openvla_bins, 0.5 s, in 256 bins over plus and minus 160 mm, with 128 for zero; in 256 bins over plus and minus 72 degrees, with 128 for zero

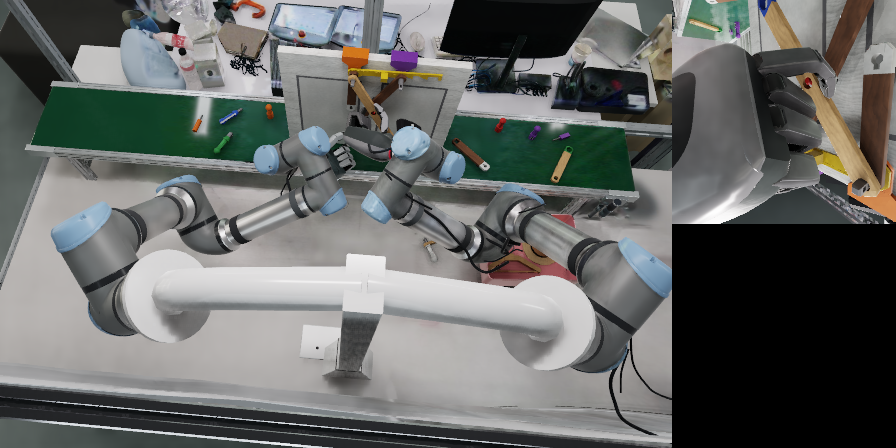R 99 -330 1378, 23 -75 63, -88 12 46, 24, tips -36 110 198, -34 150 201, -24 122 123, -46 121 109, -64 115 91. L 48 -276 1500, 46 -85 25, 25 40 88, 14, tips 40 114 192, 37 144 194, 26 121 119, 47 120 105, 66 113 87. Camera 1623, 0 -40 -92

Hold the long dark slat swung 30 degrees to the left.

130 126 131 128 128 128 0 128 128 128 128 128 128 128 128 128 128 128 128 128 128 128 128 128 128 128 128 128 0 128 128 128 128 128 128 128 128 128 128 128 128 128 128 128
